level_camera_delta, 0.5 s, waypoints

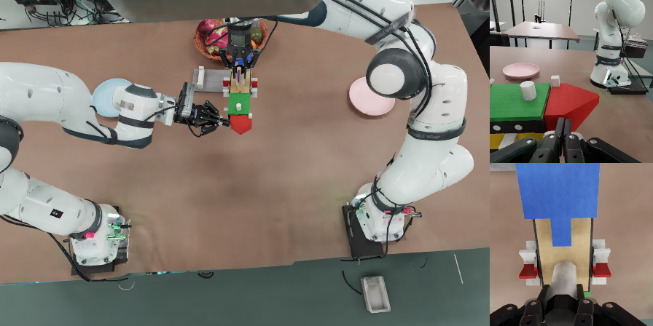R -21 831 626, -1 91 -42, 100 -1 -3, 31. L -69 880 464, 93 35 -7, -3 -11 -99, 0. Camera 1121, 0 94 34, 100 1 0

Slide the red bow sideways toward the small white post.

R496498500500501501470 L515504506498501499499
